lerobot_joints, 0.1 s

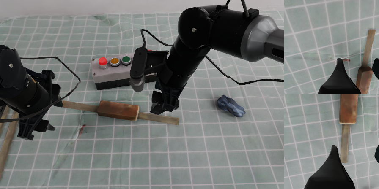R joints 34 111 -90 13 59 -50, 337 3 97, 5 32 -95, 98 -20 -1, 61. L joints -9 87 -55 -2 48 -83, 307 239 86, 21 -4 -98, 96 -20 21, 48. Camera 30 31 517, 60 2 -80, -2 -100 -3
{"right_j1.pos": 33.7, "right_j2.pos": 111.1, "right_j3.pos": -89.5, "right_j4.pos": 13.2, "right_j5.pos": 59.0, "right_j6.pos": -49.7, "right_grip.pos": 61, "left_j1.pos": -8.7, "left_j2.pos": 87.0, "left_j3.pos": -54.6, "left_j4.pos": -2.0, "left_j5.pos": 47.7, "left_j6.pos": -83.1, "left_grip.pos": 48}

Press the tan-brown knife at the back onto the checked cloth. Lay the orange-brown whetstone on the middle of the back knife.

{"right_j1.pos": 33.7, "right_j2.pos": 111.1, "right_j3.pos": -89.5, "right_j4.pos": 13.2, "right_j5.pos": 59.0, "right_j6.pos": -49.7, "right_grip.pos": 62, "left_j1.pos": -8.6, "left_j2.pos": 87.1, "left_j3.pos": -55.0, "left_j4.pos": -2.2, "left_j5.pos": 47.9, "left_j6.pos": -82.8, "left_grip.pos": 50}
